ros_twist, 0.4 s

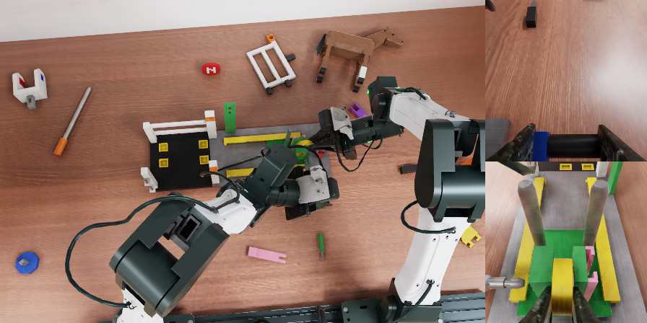R 376 -135 63, -1 87 -49, 100 0 -1, 11. L 251 -144 72, 0 -86 -50, -100 0 0, 37. Camera 49 61 910, 33 -4 -94, -8 -100 1

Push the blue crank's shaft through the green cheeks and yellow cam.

right_twist: {linear: {x: 0.000, y: 0.000, z: -0.001}, angular: {x: 0.00, y: 0.00, z: 0.00}}
right_gripper: {position: 0.000}
left_twist: {linear: {x: 0.000, y: 0.000, z: 0.000}, angular: {x: 0.00, y: 0.00, z: 0.00}}
left_gripper: {position: 0.024}
